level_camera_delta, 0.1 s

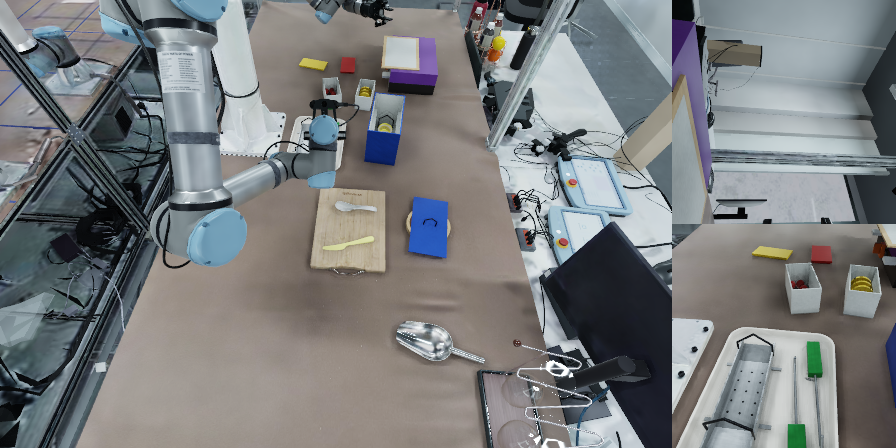R -33 818 928, -2 71 70, 100 1 2, 45. L 261 780 1735, 62 -17 -77, -5 -98 18, 37. Camera 994, 1 82 57, 100 -1 0

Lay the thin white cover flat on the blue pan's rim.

R500500500500500500499 L462545499520511504500
